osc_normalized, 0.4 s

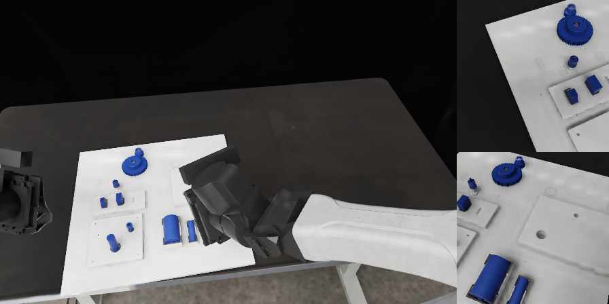R 254 -17 119, 72 32 -62, 40 -91 -1, 34. L 319 311 105, 67 -28 -69, -36 -93 2, 30. Camera -117 0 707, 68 -9 -73, -14 -99 -1

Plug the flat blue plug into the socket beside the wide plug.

[0.000, 0.000, 0.000, 0.000, 0.000, 0.000, 0.08, -0.149, 0.188, 0.063, -0.063, -0.052, -0.504, 0.19]
